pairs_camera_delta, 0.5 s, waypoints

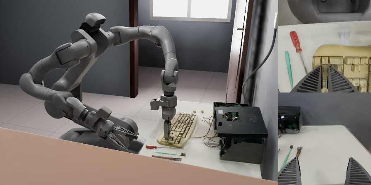R -38 237 1386, 85 50 -14, -33 32 -89, 119. L 152 237 1636, 0 94 34, 34 -32 88, 12. Base. Camera 831, 0 -94 -34

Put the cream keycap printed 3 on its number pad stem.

R: position x=+0 y=+0 z=+0 | L: position x=-1 y=+4 z=+2 rotation rx=+0.1 ry=+0.0 rz=+0.0 grip=-7 | base forward=+0 left=+0 turn_left=+0.0
